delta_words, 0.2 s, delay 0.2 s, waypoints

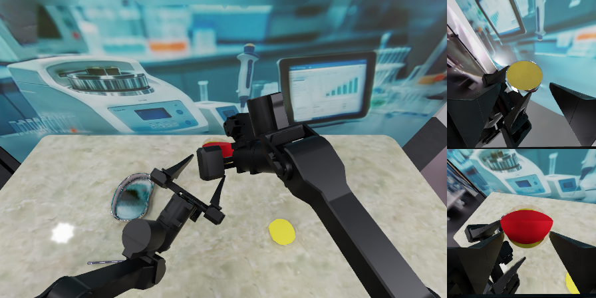R 0 390 348, -52 64 57, 84 28 46, 76. L -39 410 330, 55 -42 72, -84 -27 47, 86. Camera 701, 0 72 69, 100 0 0

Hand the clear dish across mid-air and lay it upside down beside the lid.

R right 0 tipaway 0 close 6 L right 5 up 4 away 8 ccw 1 open 1
